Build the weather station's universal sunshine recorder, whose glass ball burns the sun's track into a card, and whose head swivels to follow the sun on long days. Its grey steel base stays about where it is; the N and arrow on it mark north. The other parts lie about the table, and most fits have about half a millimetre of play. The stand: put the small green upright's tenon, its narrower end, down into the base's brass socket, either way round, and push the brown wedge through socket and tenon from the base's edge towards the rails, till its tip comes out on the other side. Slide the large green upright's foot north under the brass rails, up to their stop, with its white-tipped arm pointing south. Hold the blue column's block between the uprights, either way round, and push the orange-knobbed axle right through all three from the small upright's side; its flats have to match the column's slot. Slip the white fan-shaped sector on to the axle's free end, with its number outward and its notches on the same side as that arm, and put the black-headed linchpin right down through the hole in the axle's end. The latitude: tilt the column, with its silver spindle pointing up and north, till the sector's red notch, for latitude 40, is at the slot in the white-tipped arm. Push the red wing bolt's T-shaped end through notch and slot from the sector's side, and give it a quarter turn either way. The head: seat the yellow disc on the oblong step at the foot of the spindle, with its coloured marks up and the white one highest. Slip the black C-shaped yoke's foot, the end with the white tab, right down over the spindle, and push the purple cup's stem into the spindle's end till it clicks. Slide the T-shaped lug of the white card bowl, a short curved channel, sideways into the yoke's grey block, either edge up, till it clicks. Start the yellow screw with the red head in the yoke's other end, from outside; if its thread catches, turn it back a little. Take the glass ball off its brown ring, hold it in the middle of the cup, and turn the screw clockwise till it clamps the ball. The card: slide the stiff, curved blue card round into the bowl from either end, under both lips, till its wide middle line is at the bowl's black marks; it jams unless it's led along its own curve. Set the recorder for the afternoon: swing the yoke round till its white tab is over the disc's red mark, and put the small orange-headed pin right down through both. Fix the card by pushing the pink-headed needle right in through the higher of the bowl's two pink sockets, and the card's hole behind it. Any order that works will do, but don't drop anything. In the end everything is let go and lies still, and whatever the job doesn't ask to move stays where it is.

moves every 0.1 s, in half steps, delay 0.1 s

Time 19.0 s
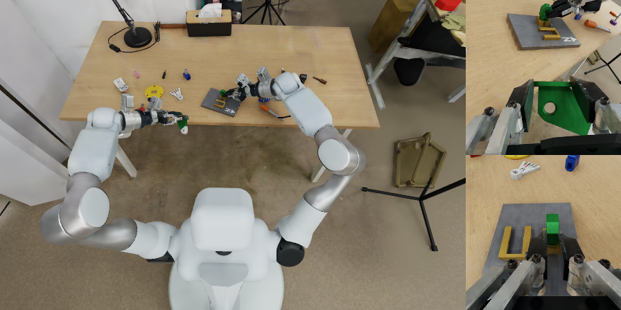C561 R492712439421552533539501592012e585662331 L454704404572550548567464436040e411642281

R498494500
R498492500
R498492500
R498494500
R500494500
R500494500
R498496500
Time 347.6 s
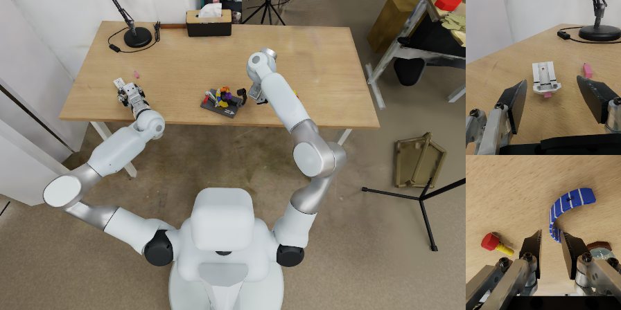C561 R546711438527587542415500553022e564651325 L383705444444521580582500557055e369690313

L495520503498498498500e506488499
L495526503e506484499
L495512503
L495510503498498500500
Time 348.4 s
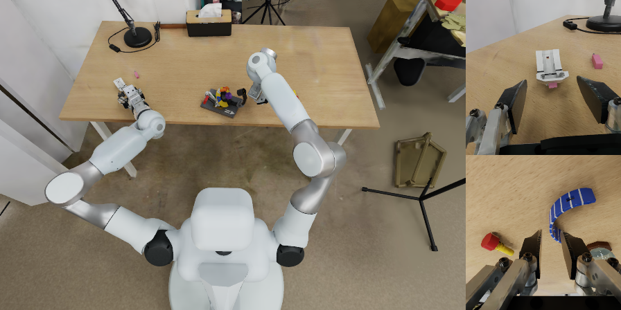C561 R546711438527587542415500553022e564651325 L381711445442525577580500560055e370688314

L498504502e507484497
L500494502
L500496502
L500496502
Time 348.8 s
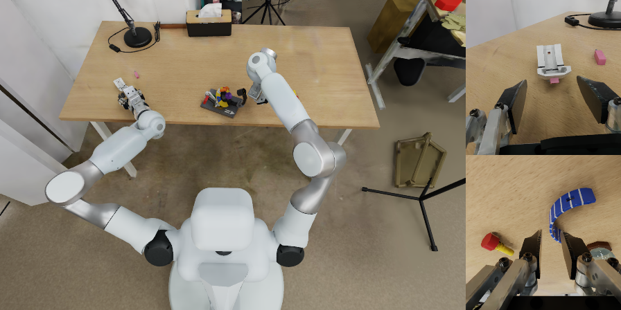C561 R546711438527587542415500553022e564651325 L380713445441526577579500561055e371687314

hold
hold
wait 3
R503510505 L496504509
R507518507 L491506516502496500500
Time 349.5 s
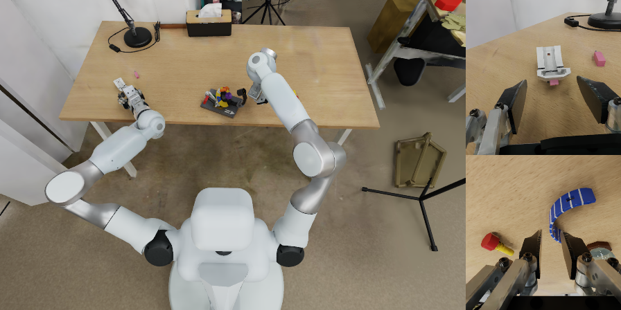C561 R546712438527587542415500553022e564651326 L380713445441526577580500561055e371687314

R507522507 L488510518
R505520505498500502500 L491510514500496502500
R503514505 L491506513e514484509
R505512505 L494504511e513484507
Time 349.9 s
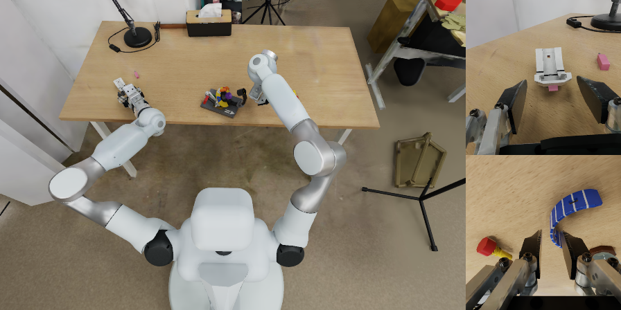C561 R547715440526587542415500553022e565652327 L378714448440525576578499562055e373686317

R505512507 L488502510
R505516507 L490502510
R503514505 L492504509
R502508500500498500478e509506506 L497504505500498500471
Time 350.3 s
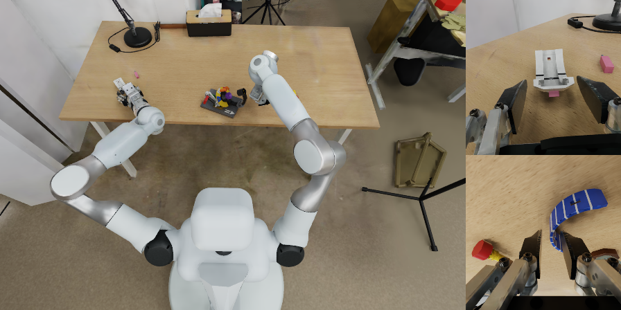C561 R548717441526587542415500553022e565652328 L377714450439525576578499563055e374684318

R502502500500500500478e509506504 L500504502500498500471e505492503
R498502500498500500488 L500502500500500500479
L500502500498500500489
R496502499 L500502498498500500489
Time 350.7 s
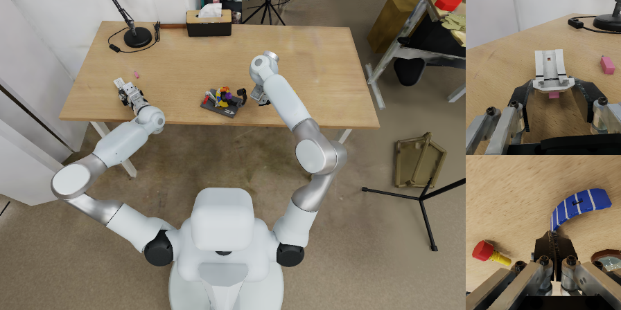C561 R548718441526587541415500553003e566653329 L376714451439525575578499563038e375683318

L500502498500500500489
hold
hold
hold
